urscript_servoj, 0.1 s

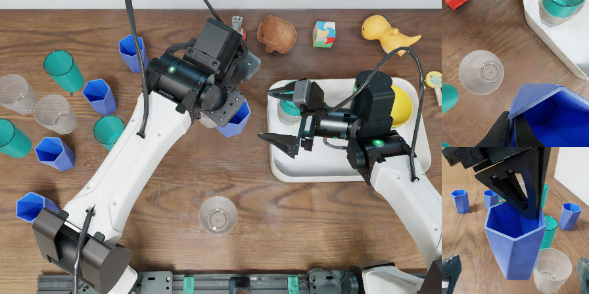R joints 9 81 48 5 -66 -26, 317 -47 261, 22 95 -20, 97 -22 1, 87. L joints -31 100 102 -67 3 12, 351 39 256, 34 -25 -91, -66 -75 -4, 5. Camera 35 51 906, 32 -1 -95, -1 -100 1
servoj([0.1568, 1.4169, 0.8433, 0.0830, -1.1552, -0.4576]) # right
rq_move(13) # right
servoj([-0.5377, 1.7406, 1.7715, -1.1691, 0.0560, 0.2013]) # left
rq_move(241) # left

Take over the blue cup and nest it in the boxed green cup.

servoj([0.1627, 1.4238, 0.8642, 0.0608, -1.1765, -0.4693]) # right
servoj([-0.5407, 1.7361, 1.7628, -1.1664, 0.0605, 0.2008]) # left
rq_move(255) # left
